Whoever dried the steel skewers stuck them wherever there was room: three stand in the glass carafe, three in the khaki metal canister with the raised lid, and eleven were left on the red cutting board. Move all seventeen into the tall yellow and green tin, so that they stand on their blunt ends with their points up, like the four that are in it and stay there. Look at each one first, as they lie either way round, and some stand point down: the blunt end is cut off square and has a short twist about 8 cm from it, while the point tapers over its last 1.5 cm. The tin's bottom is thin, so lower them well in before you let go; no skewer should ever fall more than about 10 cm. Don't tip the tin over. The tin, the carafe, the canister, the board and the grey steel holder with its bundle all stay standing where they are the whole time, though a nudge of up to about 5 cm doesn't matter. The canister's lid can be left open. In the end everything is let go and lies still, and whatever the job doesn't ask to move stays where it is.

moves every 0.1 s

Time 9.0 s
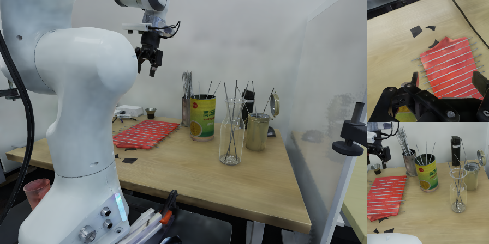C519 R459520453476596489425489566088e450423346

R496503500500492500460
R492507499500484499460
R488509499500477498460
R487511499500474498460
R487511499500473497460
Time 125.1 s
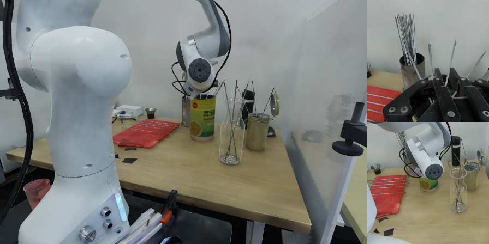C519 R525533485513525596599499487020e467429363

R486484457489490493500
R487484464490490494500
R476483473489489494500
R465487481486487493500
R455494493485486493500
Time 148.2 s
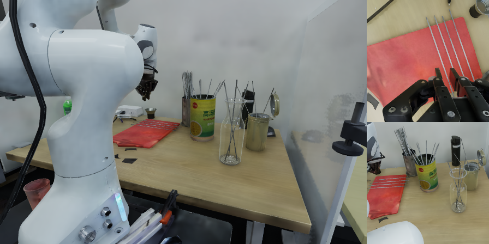C519 R450553499484593534564483575020e449433377

R482523533493494494500
R482526534492493493500
R481529536491492492500
R485523533493494494500
R484525535493494493500
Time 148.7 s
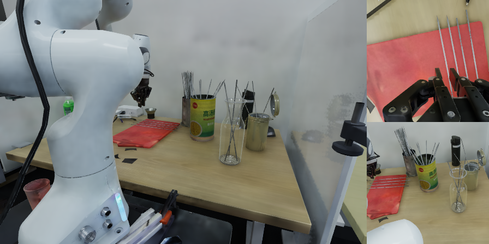C519 R443562505487596523556488582020e446441388

R484527535492493493500
R481529537491492492500
R484524534493494493500
R485527535493494492500
R485530535492493492500
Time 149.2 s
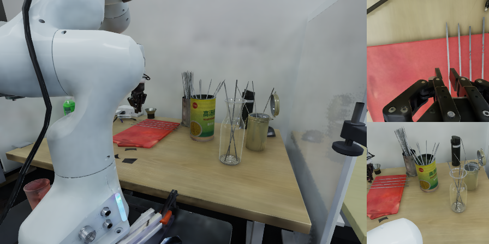C519 R436574512492599509545496589020e442454401

R484532536492493491500
R487527534494494492500
R491527530497496494500
R496525525499498496500
R500521521500500496500
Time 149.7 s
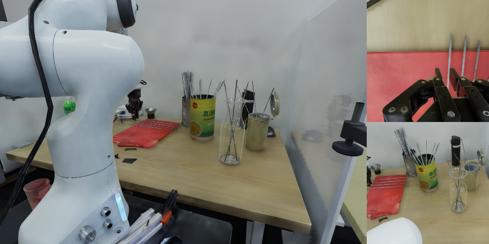C519 R430585518497600500538501593020e438468409

R501517518501500497500
R501513516501501497500
R501510514
R500507513
R500506513
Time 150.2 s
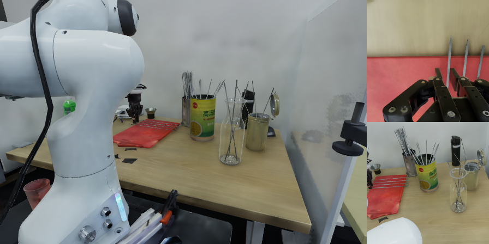C519 R430591519498600499537502593020e438475412

R500506512
R500506512501501498500
R500504511
R500502510
R501499510
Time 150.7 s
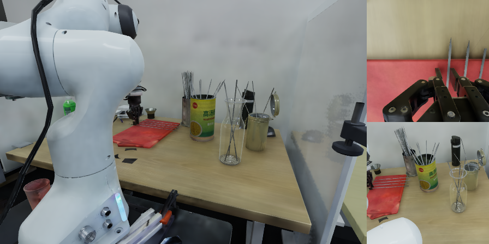C519 R430594520498600499537502593020e438477413

R501497509
R501496509
R501496509
R500498507
R500500505
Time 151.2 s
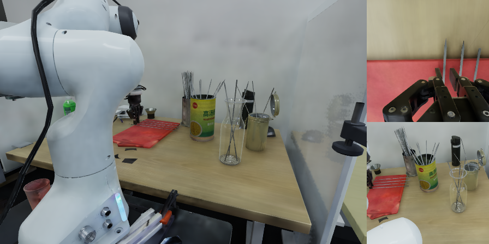C519 R430593522500600500538500593020e438478413

R499501502
hold
hold
hold
hold
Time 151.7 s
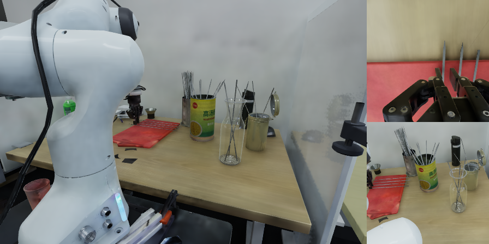C519 R430594523500600500538500593020e438479413

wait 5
R500502500
R500505500
R501505500
R501507500
R501508500
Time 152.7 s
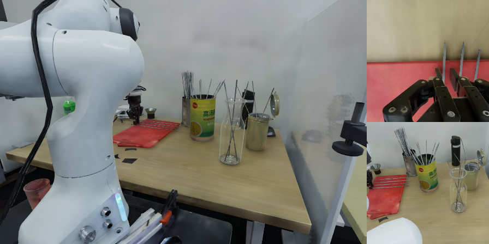C519 R430594522500600499538501592020e438479414

R500509501
R500509502
R500507502
R500505503
R500504504
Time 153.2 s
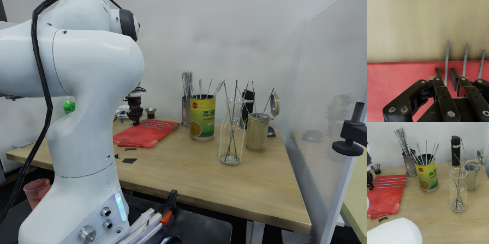C519 R430596522500600499538501592020e438480414

R500503504
R500503504
R500503504
R500503504
R501503503
R501503502
R500503501
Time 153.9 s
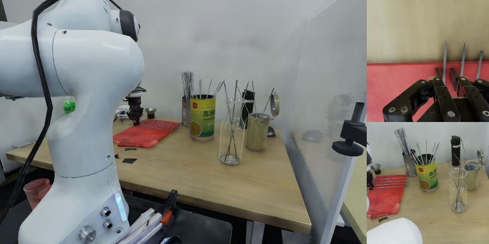C519 R430596523500600500538500592020e438480414

R500503500
R500503500
R500503500
R500503500
R500503500
R500502500
R500502500
R500502500
R500502500
R500503500500499500480
R500503500500499500480
R501495499500499500483
